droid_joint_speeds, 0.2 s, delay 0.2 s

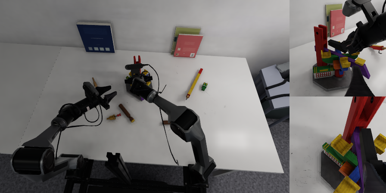R joints 46 121 -104 -46 48 58, 459 24 176, 75 4 -66, 15 -98 11, 16. L joints 2 72 -30 68 -50 -49, 317 147 239, 69 -70 -18, -71 -70 3, 40. Camera -125 -22 948, 51 1 -86, 5 -100 2

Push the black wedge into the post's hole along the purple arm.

[-0.02, 0.19, -0.24, 0.03, 0.05, -0.04, 1.00, 0.00, 0.00, 0.00, 0.00, 0.00, 0.00, 0.59]
